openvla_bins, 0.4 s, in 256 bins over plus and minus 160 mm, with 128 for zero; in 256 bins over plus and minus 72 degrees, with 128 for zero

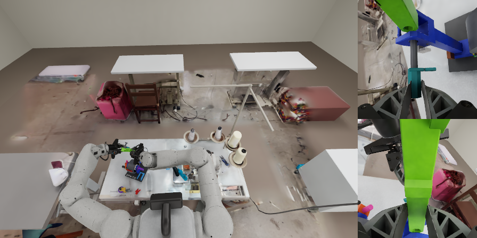R -353 231 1095, -72 -11 68, 29 -94 16, 20. L -414 227 1173, 59 7 80, -23 97 8, 15. Camera 1216, -2 -66 -75

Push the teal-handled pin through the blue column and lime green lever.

128 128 129 128 128 128 20 128 128 128 128 128 128 0
